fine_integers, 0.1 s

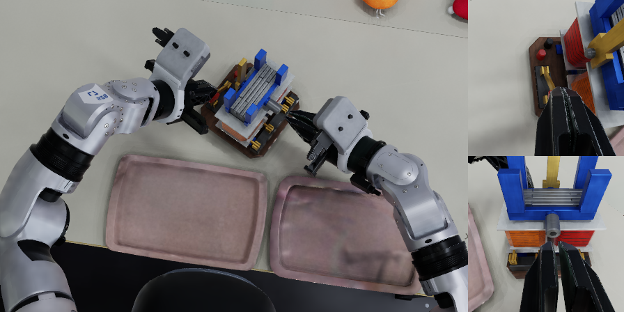R 353 -61 96, 45 81 -38, 87 -49 0, 5. L 383 58 79, 45 -53 -71, -54 -80 25, 0. Camera 84 -18 916, 24 3 -97, 14 -99 0
35348,-6136,9631,-19163,-11259,-12891,467,38341,5782,7889,24838,-6315,8534,0

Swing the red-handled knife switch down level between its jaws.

34672,-7311,10736,-19028,-11246,-12892,3284,37337,6365,6892,24854,-6277,8565,0
